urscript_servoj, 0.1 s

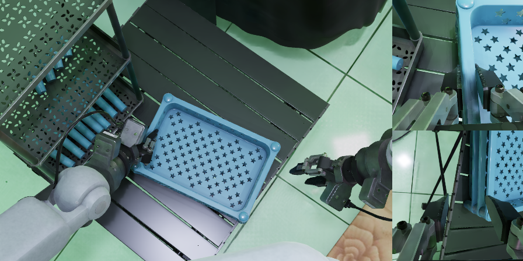R joints 28 8 -114 117 -33 14 -16, 244 -222 114, 15 49 -86, 52 70 49, 44. L joints 38 -41 42 -102 -60 20 -16, 409 66 56, 47 -44 -77, -58 -80 11, 14. Camera 102 25 1334, 22 -4 -97, -19 -98 0
servoj([0.4954, 0.1327, -1.9861, 2.0413, -0.5676, 0.2406, -0.2795]) # right
rq_move(142) # right
servoj([0.6712, -0.7088, 0.7280, -1.7856, -1.0499, 0.3570, -0.2824]) # left
rq_move(219) # left

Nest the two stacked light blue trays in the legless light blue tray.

rq_move(140) # right
servoj([0.6696, -0.6879, 0.7212, -1.8206, -1.0641, 0.3702, -0.2934]) # left
rq_move(184) # left
